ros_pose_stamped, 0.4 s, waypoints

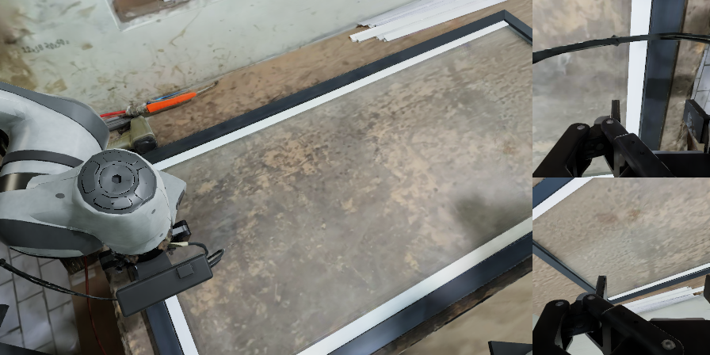R 344 -626 387, 48 -1 -88, 2 100 0, 88. L 155 157 118, 10 21 -97, -53 84 13, 61. Camera -54 -78 752, 52 6 -85, 8 -100 -2
right_pose: {position: {x: 0.3439, y: -0.6259, z: 0.3871}, orientation: {x: 0.008, y: 0.969, z: -0.003, w: 0.247}}
right_gripper: {position: 0.0876}
left_pose: {position: {x: 0.1545, y: 0.1573, z: 0.1177}, orientation: {x: -0.268, y: 0.956, z: 0.089, w: 0.078}}
left_gripper: {position: 0.0608}

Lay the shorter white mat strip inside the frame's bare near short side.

left_pose: {position: {x: 0.1705, y: 0.1524, z: 0.1987}, orientation: {x: -0.263, y: 0.940, z: 0.065, w: 0.209}}
left_gripper: {position: 0.0876}
